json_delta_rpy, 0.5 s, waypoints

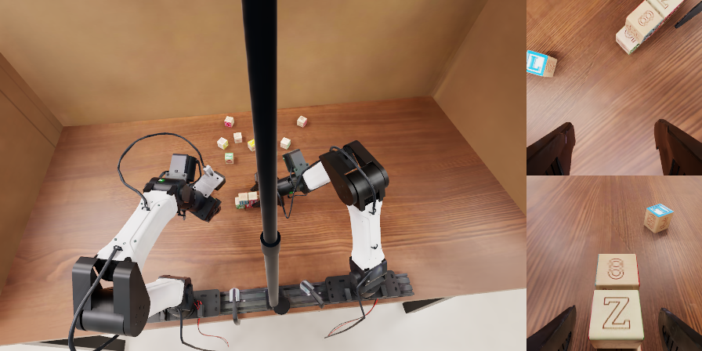R 315 29 46, -2 90 -43, 100 2 -1, 59. L 255 164 131, 32 -28 -91, -66 -75 0, 59. Camera -166 21 901, 55 -3 -83, -10 -100 -3

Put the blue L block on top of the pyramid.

{"right": {"position": {"x": 19.1, "y": -17.2, "z": 41.1}, "rotation": {"roll": -3.2, "pitch": -1.3, "yaw": -6.2}, "grip": 0.63}, "left": {"position": {"x": 23.2, "y": 17.1, "z": -0.7}, "rotation": {"roll": 9.9, "pitch": 2.2, "yaw": -3.0}, "grip": 0.63}}
